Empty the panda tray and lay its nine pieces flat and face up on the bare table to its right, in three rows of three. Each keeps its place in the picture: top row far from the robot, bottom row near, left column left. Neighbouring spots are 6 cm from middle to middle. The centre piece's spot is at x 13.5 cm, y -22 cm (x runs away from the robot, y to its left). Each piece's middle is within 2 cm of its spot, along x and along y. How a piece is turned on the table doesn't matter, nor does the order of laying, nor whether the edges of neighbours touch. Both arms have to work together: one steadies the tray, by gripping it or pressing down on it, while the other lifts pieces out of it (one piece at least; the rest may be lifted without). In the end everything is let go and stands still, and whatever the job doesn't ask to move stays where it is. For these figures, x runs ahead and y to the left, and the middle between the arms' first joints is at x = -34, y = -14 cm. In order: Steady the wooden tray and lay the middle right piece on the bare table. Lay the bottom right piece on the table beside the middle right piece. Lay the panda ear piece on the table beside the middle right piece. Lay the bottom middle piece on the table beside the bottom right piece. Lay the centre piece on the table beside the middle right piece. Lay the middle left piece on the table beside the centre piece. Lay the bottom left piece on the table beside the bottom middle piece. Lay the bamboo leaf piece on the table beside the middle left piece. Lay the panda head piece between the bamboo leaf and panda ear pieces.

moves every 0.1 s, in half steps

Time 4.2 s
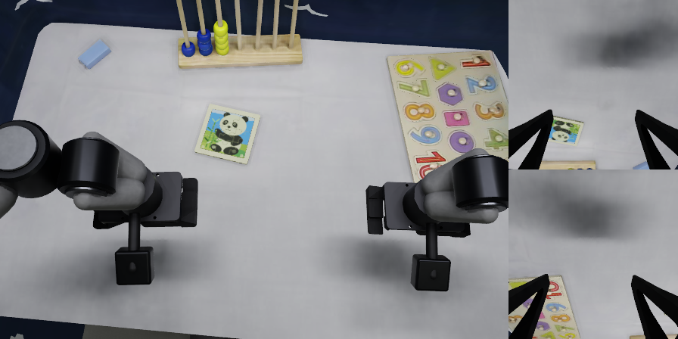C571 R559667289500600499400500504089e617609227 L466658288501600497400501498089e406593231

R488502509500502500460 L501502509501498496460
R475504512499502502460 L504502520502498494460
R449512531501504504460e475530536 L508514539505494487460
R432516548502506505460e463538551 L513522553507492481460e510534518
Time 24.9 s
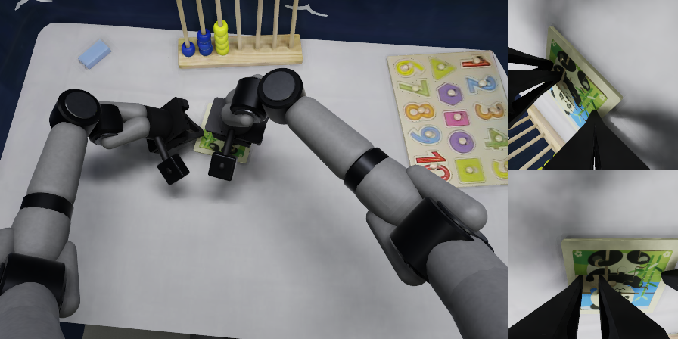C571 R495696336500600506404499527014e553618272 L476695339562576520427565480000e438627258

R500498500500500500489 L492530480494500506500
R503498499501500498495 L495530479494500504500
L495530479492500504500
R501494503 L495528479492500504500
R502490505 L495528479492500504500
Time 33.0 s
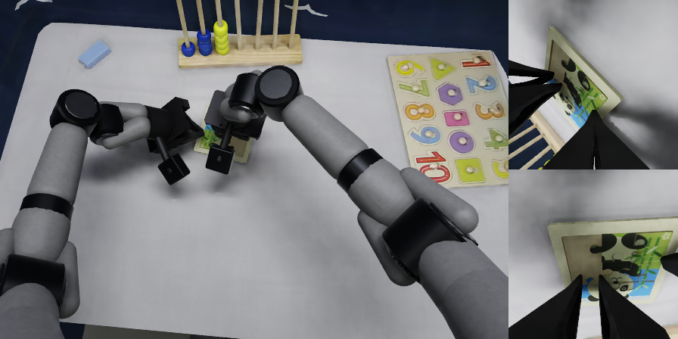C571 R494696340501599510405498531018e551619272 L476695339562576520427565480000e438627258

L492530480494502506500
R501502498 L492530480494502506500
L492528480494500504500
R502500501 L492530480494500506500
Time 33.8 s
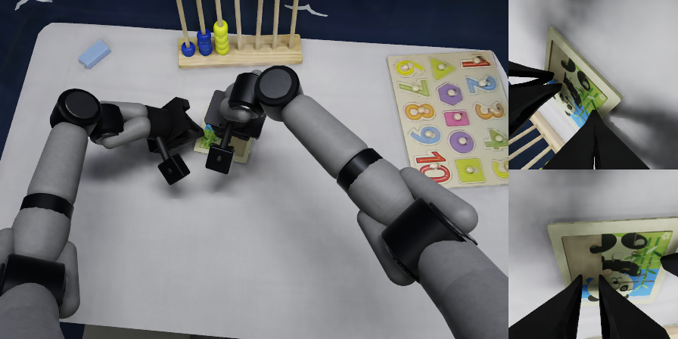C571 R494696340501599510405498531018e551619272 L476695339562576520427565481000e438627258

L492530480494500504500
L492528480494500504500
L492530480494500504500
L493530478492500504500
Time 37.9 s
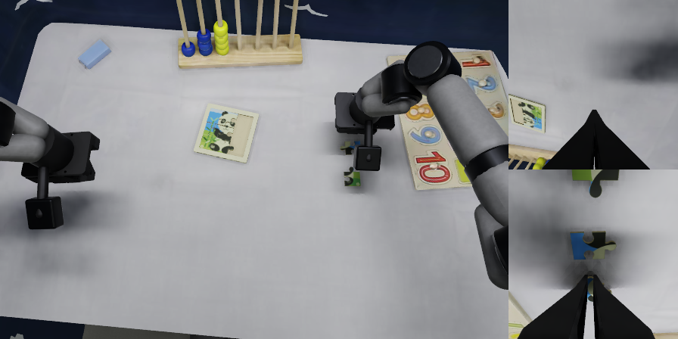C571 R550695342497600509400497502006e579614268 L435669308518598499402518502000e409595238

hold
hold
hold
hold
R502500501500500500514 L498500499500500500540
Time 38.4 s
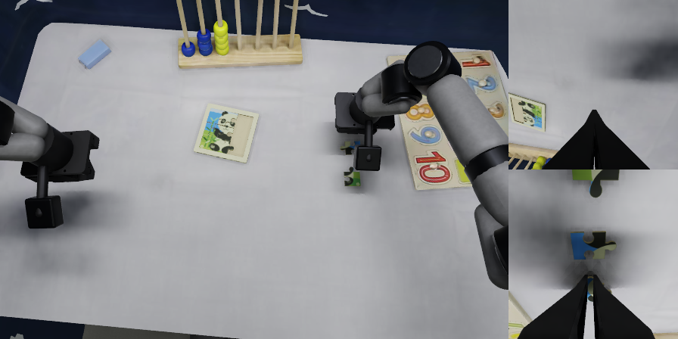C571 R550695342498600509400497502008e579614268 L435669308519598499402519502004e409594238

R502500501500500500513 L500500500500500500540
R500500500500500500509 L498502499497500501540
L498500499499500502532
L500500500500502500519
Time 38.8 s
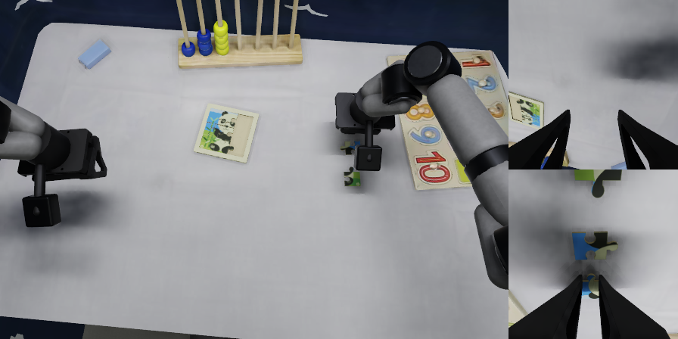C571 R550695342498600509400498502018e578614268 L434668308518598500402518501055e409594239

L505502498498502499509
hold
hold
L505500498
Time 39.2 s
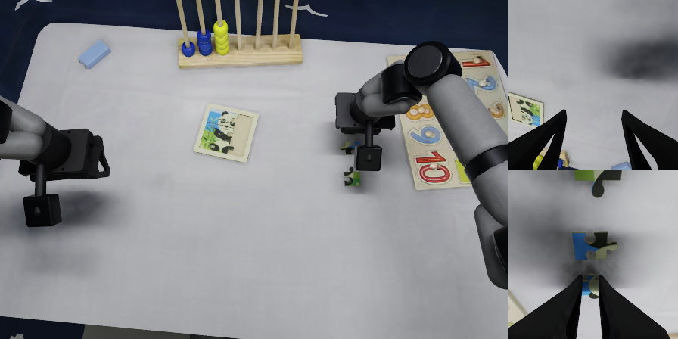C571 R550695342498600509400498502018e578614268 L434669308518598500402518501059e409594239

L505500498
R500496500 L503500499
R500492500
R496486501500506500500
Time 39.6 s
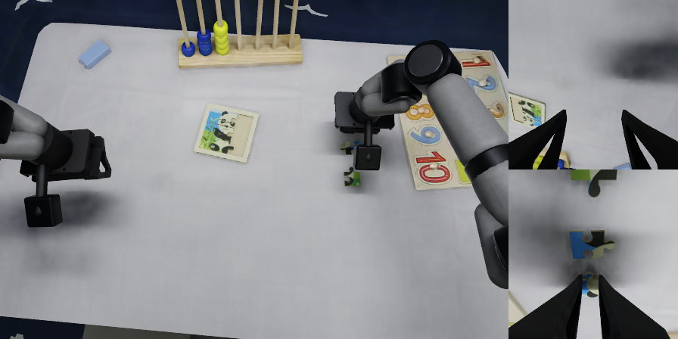C571 R549695342497600509400497503018e579614268 L435669308518598499402518501059e409594239

R492480499500510500500
R474482495498528499500
R455488489496546499500
R423496477494570500500
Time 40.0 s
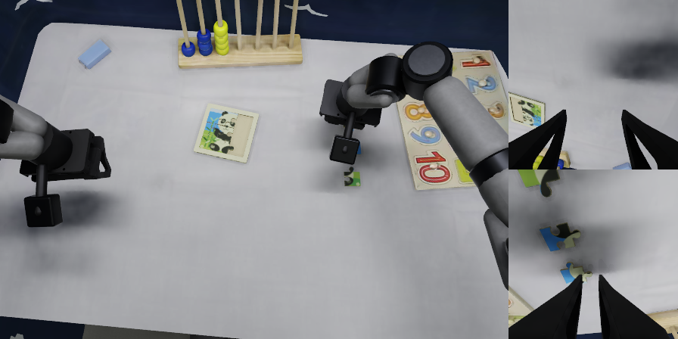C571 R541689343499600510404496529018e581615266 L435668308518598499402518501059e410594239

R402508470491588501500 Le502484501
R383516459489604502500 Le501482503
R366514458488614504500 L497496508
R346508457489618507500 L495496507
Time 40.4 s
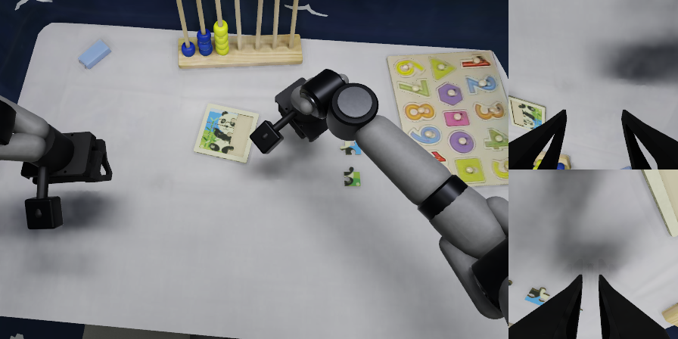C571 R523691338504600504447498585018e574625263 L435669307518598498402518502059e410593239

R334502459491620507500
R347502464491606507500e350500530
R366504466491592507500e352474529
R409498483497558503500
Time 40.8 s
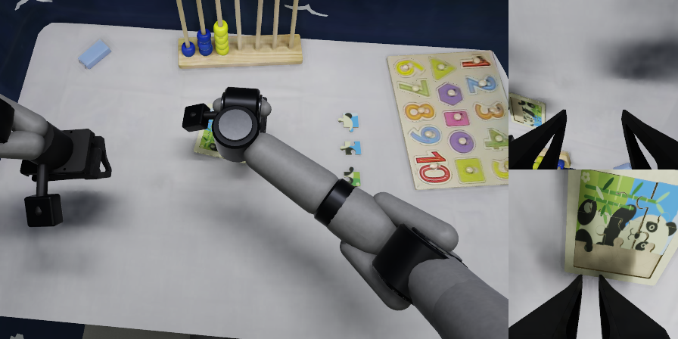C571 R497693330500600496513504599018e549627267 L435668308518598499402518502059e410592239

R442494497501536503500
R475504500499520502500 Le504484501
R494516498498510499500e485486505 Le503482503
R501518496e498486506 L496496505
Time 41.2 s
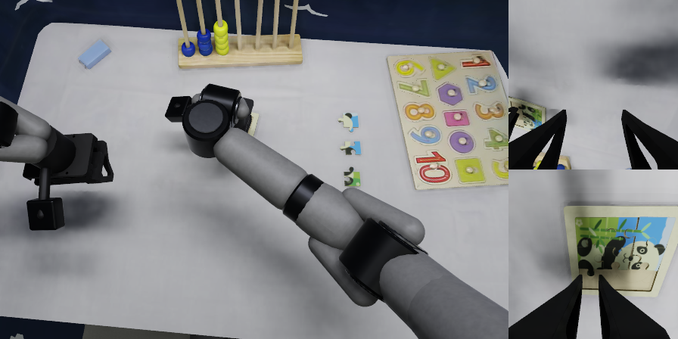C571 R491693330498600495526505597018e540625268 L435669307518598498402518502059e410591240

R503512499 L498494506
R500506500
hold
R501504496
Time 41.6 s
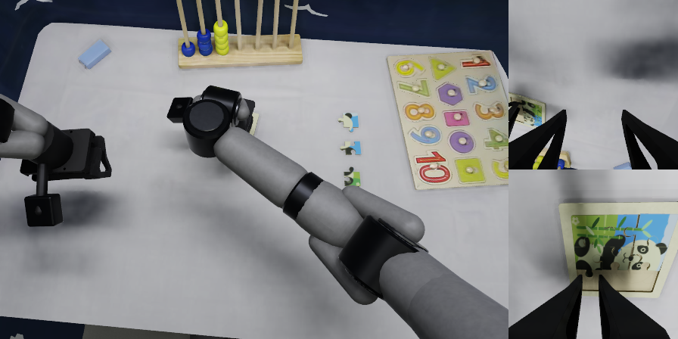C571 R492694331499600496526504596018e540624268 L435668308518598499402518502059e410590240

R501504496 L501504498
R501504498 L499504497
R501502498
hold
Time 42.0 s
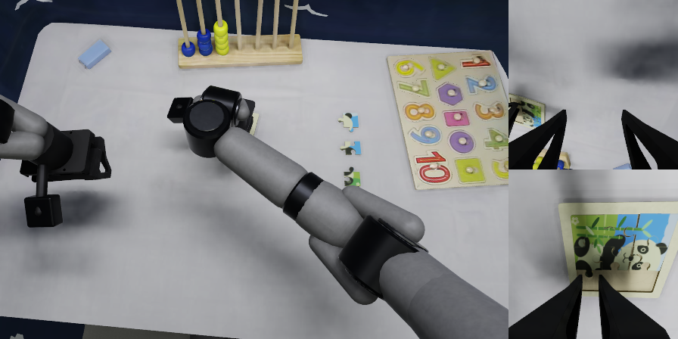C571 R492694331499600496526504596018e540624268 L435669308518598499402518502059e410590240

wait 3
R501502498500498500500
R501506496502496501500
R503510497
R504512499
R504512499e501492504
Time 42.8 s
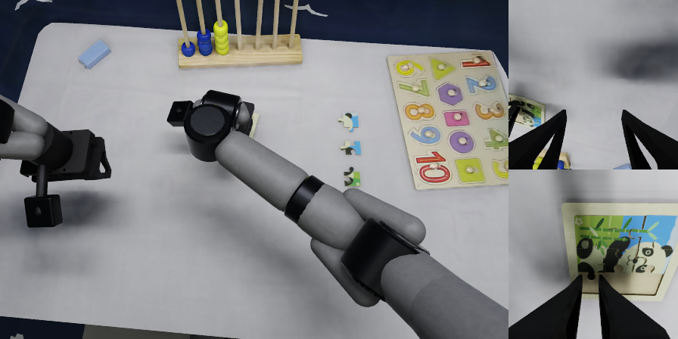C571 R491695330498600497525503597018e540625268 L435669308518598499402518502059e410590240

R502508501e500490506
R506504502
R506504502
R504502501
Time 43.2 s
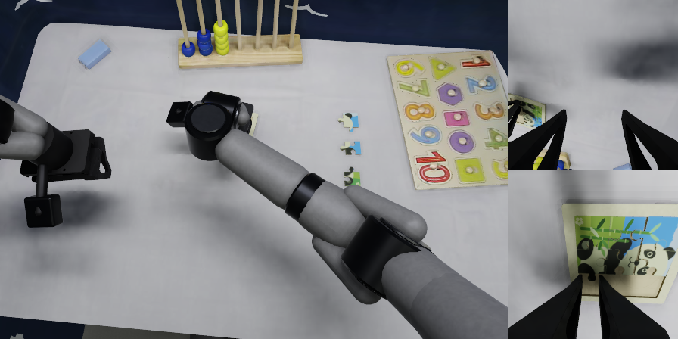C571 R491696330498600497524503597018e540623268 L435669308518598499402518502059e410590240

hold
hold
hold
R502500501500500500488
R502500501500500500488
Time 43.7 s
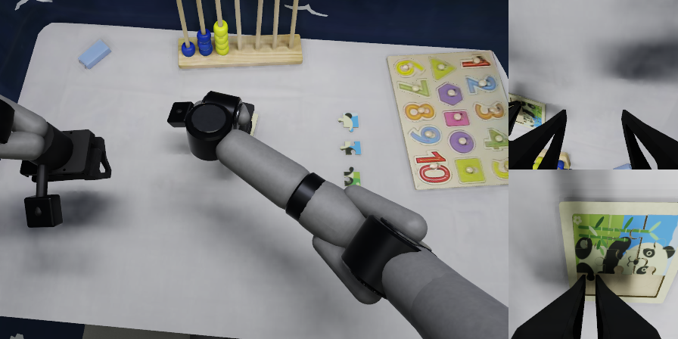C571 R491696330499600497524503597008e541623268 L435669308518598499402518502059e410590240

hold
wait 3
R500500500498500499506
hold
R500498500
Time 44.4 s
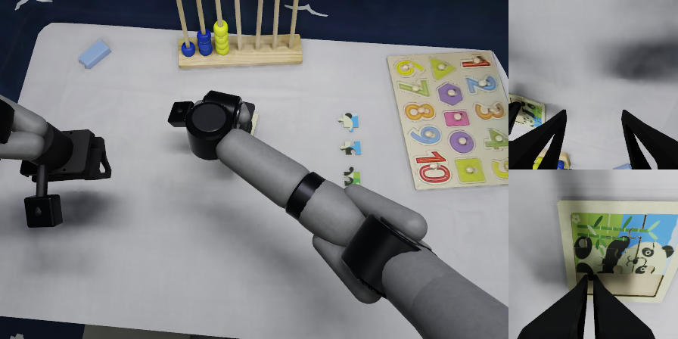C571 R492696330499600497524503597006e541623269 L435669308518598499402518502059e410590240

R497492501
R499484502
R500478500
R523478495502496501500
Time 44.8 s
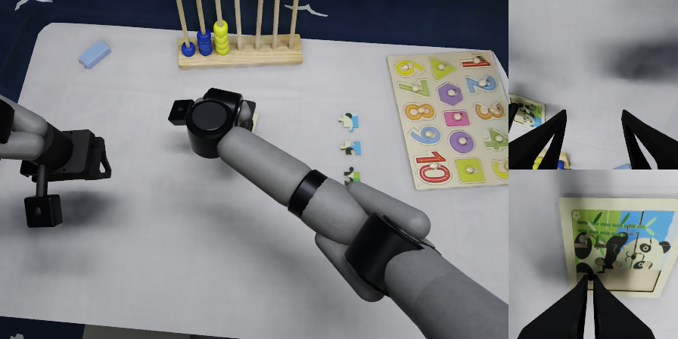C571 R492694330499600497523503597006e543622269 L435669308518598499402518502059e410590240

R540478489502494501500
R586490479501492498500e604494498
R614498470501490498500e629490490
R646500470504488495500
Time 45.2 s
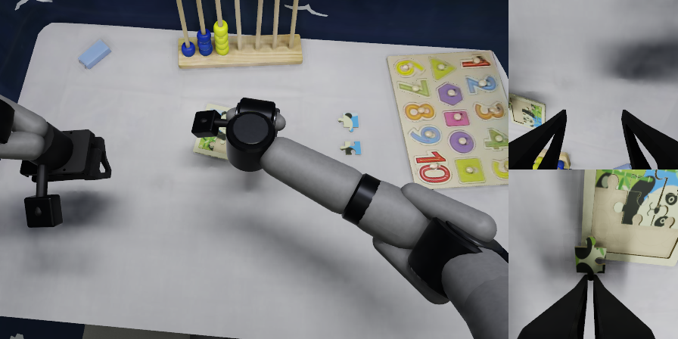C571 R507691324497600497515504599006e563622267 L435669308518598499402518502059e410590240

R657502468504486495500
R646508464504484495500
R633512464503486497500
R597516470501490498500
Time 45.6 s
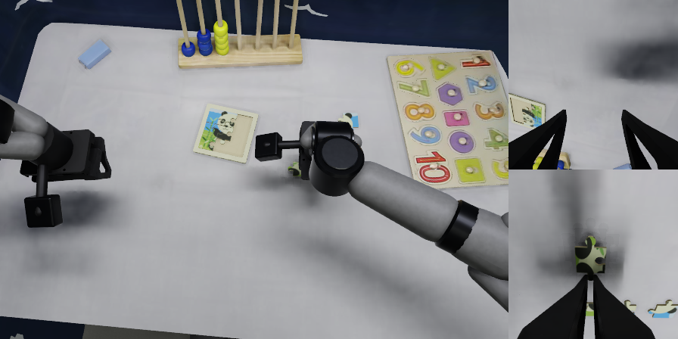C571 R533692318500600499504501600006e587620258 L435669308518598499402518502059e410590240

R573512485503494499500
R532512494
R509514499
R499514502
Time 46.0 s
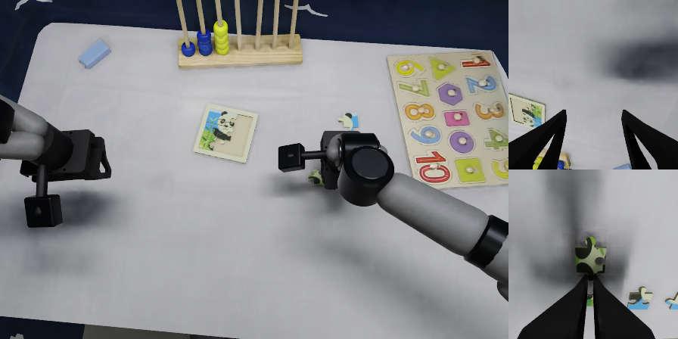C571 R540695315500600500502500600006e593620254 L435669308518598499402518502059e410590240

R496508505
R497502508
R495498507
R495496509
R495496507
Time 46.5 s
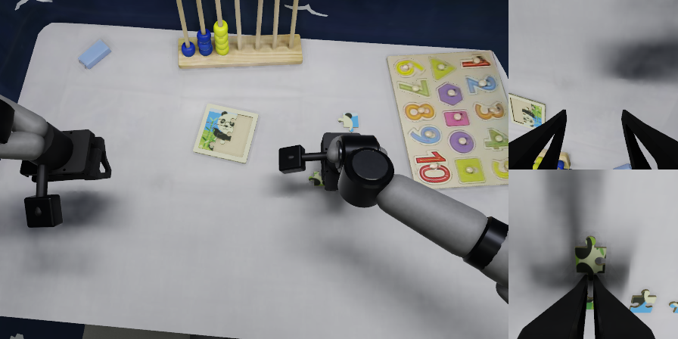C571 R540696315500600499502501600006e593620253 L435669308518598499402518502059e410590240

R495498507
R496498505
R497498503
hold
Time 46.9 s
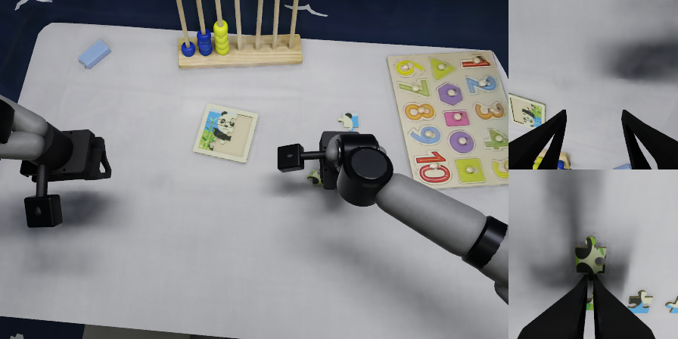C571 R540696316500600500502500600006e593620253 L435669308518598499402518502060e410590240

hold
hold
R499500502500500500514
R500500500500500500513
R500500500500500500509
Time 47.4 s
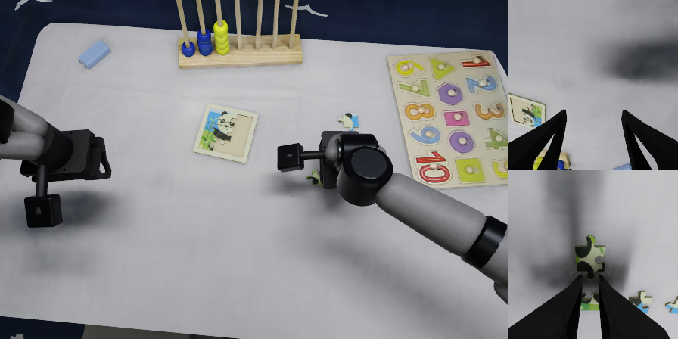C571 R540696316500600500502500600018e593620254 L435669308518598499402518502060e410590240

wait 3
R500496500
R500490500
R495484502500496500500
R488478504501490498500
R458476511499468497500
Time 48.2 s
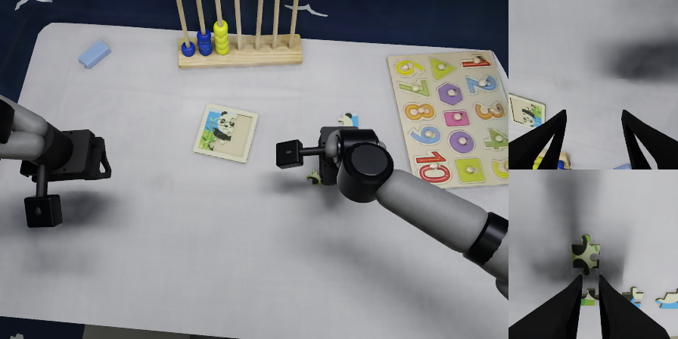C571 R538693318500600501496499600018e591619255 L435669308518598499402518502060e410590240

R433480517499450496500
R395486529501428496500
R377492538501414496500
R358494542500404494500
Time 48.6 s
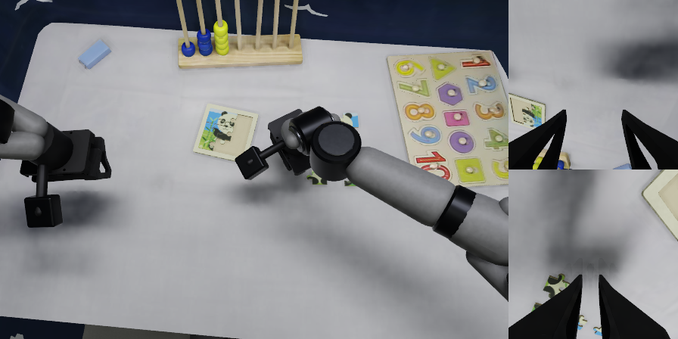C571 R518692324501600501447500585018e580616263 L435669308518598499402518502060e410590240

R350494541502400494500
R360494538502408494500
R371494536503418497500
R407492531504442499500
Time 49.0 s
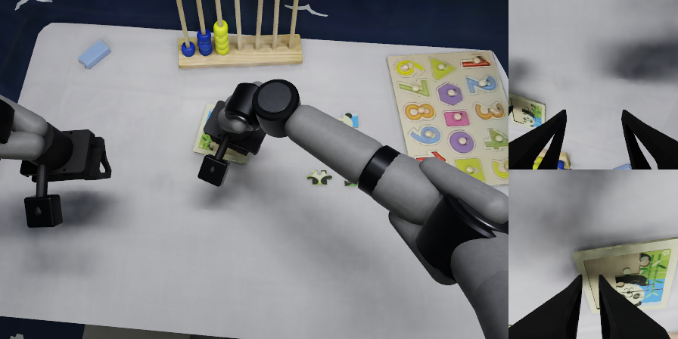C571 R494693332504600503408503539018e557613272 L435669308518598499402518502060e410590240

R428494517502460501500
R461502508500480500500
R487510506501494498500
R497510501
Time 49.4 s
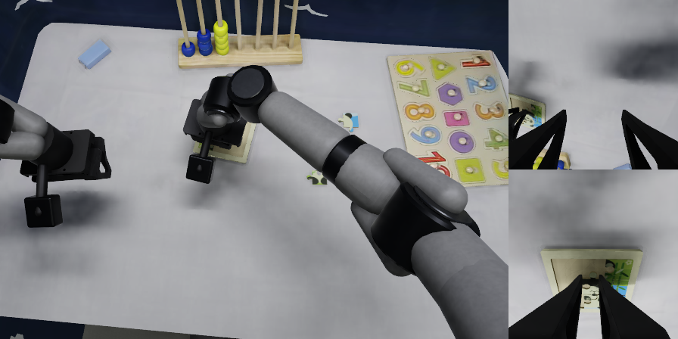C571 R486693334504600505403502526018e546611274 L435669308518598499402518502060e410590240

R502512501
R500508500
R500504500
hold
